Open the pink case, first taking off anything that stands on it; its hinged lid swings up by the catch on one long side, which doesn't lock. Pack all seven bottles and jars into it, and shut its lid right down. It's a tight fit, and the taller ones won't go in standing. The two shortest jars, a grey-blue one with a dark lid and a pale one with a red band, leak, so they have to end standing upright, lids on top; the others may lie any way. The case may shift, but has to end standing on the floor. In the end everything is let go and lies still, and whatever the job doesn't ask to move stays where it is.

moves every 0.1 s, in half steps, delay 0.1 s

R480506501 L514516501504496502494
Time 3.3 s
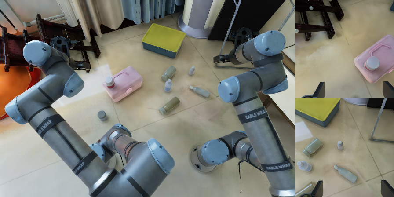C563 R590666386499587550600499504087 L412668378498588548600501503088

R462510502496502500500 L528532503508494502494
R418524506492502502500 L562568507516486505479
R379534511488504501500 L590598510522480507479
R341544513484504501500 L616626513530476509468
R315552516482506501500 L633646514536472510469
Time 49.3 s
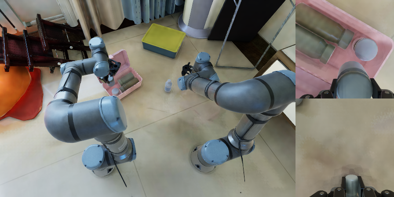C563 R574766410500600500552500585020 L434735407500600500462500408053

L500504498
L500504498
L500504498
L500504498
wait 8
L500520500
L502542498500500498490
L502572498
L502594498
L500594498
L500588498
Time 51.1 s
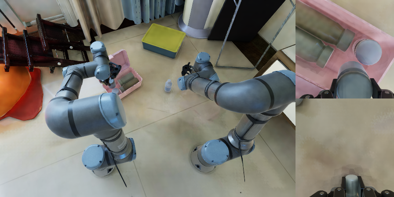C563 R574766410500600500552500585020 L434745407501600499462500408053

L500574498
L500564500
L500556500
L500550500
L500536500500500498514
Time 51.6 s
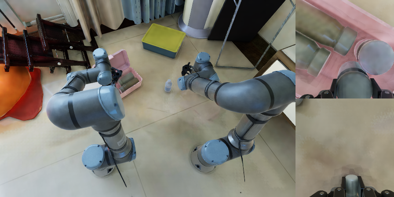C563 R574766410500600500552500585020 L434755407501600499462500408053

L500522500500500498508
L500512500500500498508
L500504500500500500508
L502502500500500500505
hold
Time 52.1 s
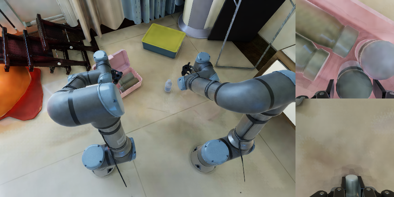C563 R574766410500600500552500585020 L434758407502600499462500408061

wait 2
R500482500 L500480498
R500462500 L500460498
R500418500500510500490 L500418498504490496500
R500382500498518500490 L500380502510482492500
R498344500498528498490 L500376494523456477500
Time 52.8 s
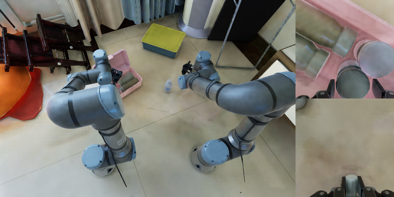C563 R574760410500600500553500585020 L434752407502600500463501407061

R496318500498536498490 L501384486536434462500
R476322501496546496490 L501408476543410444505
R454332502496552496490 L499432468547394428505
R414366506496564494490 L500448464544388414507
R381398509494574494490 L500456462543386402507
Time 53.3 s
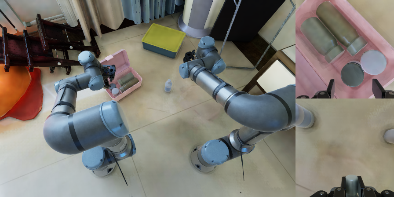C563 R571735411501600498571501571020 L434738404523594524507523403065

R343436513494584492490 L500460462535394395505
R315464514494592490490 L498462462529402391500
R295486517495598488490 L498466466523418399500
R285498516497602486490 L497470470516432407500
R279504516497604486490 L497476478511448424500
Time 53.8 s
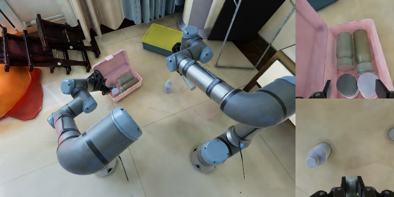C563 R545727413504600494595498532021 L435733398547568556565516426070

R275508516497604484490 L497480484509462440500
R275508516499604484490 L496486490506476460500
R273510516499604482490 L496490494503486476500
R273510518499602482490 L498494496503492486500
R273510518499602480490 L498496498502496494500
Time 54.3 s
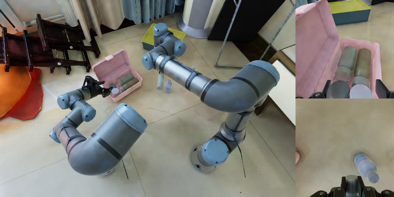C563 R512727416508599489597490478021 L434731396552554566578501437070

R289516516501598480490
R303522513501594480490
R347538509501582482490
R386554507501572484490
R428560503501556488490
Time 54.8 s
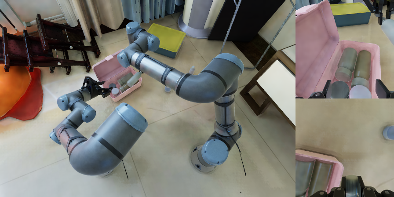C563 R483730419511598485574482435021 L434731396553553567579500438070

R458560502500544490490
R476546501500528494490
R488532499500518496490
R492518500500508498490
R496512500
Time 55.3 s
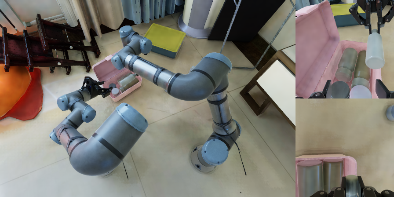C563 R478737419512598483560479423020 L434731396552553567579500438070

R498508500
R498506500
R500506500
R500506500
R500506500
R500506500
R500506498
R500504498
R500504498
hold
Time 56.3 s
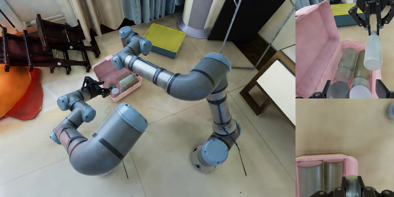C563 R478737419512598483560479423021 L434731396552553567579500438070

hold
R500520500
R500538500
R500558500
R500572500
R500570500
R500566500
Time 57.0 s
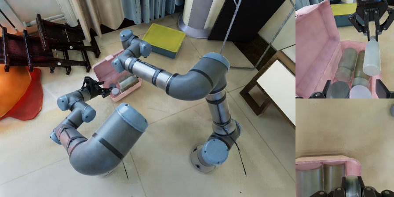C563 R478745419512598483560479423021 L434731396552553567579500438070

R500556500
R500548500
R500532500500500500514
R500520500500500500508
R500510500500500500508
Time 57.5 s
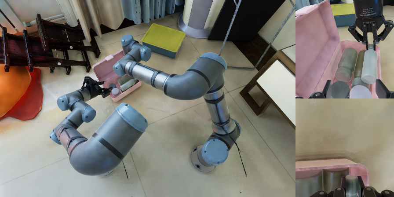C563 R478752419512598483560479423021 L434731396552553567579500438070

R500504500500500500508
hold
hold
hold
hold
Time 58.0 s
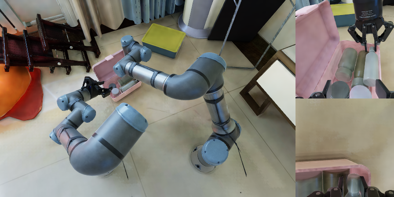C563 R478752419512598483560479423028 L434731396552553567579500438070

R500482500 L520504501
R500466500 L540506502
R520440499 L584512502
R538418500 L622518504
R586410498502500500507 L662522503
R630410498502502500507 L688524505
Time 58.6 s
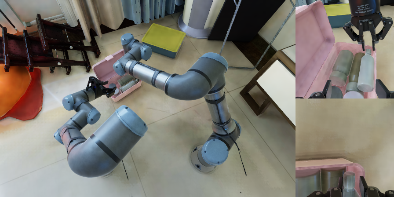C563 R480746419513598483560479423028 L445732397552553567579501438070

R664414495500502500511 L706524503
R686418494500500500511 L718524502
R697420493500500500510 L726526500
R703420493500500500509 L734526501
R705420491500500500510 L736526501
